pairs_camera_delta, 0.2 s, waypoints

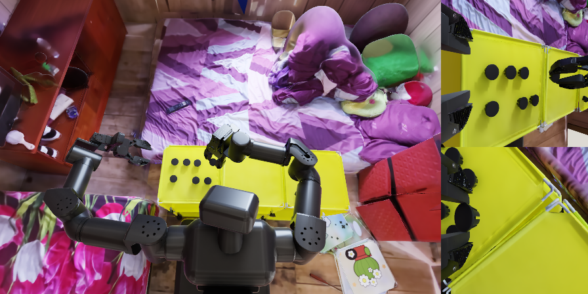R -38 78 1162, -17 53 83, 76 61 -23, 39. L -351 39 1129, 76 26 59, -3 93 -37, 51. Camera 1181, 1 -37 -93

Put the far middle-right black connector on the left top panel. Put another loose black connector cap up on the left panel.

R: position x=-22 y=+3 z=+38 rotation rx=-5.0 ry=-1.9 rz=+6.7 grip=-39 | L: position x=+0 y=+0 z=+0 rotation rx=+0.0 ry=+0.1 rz=+0.0 grip=+3
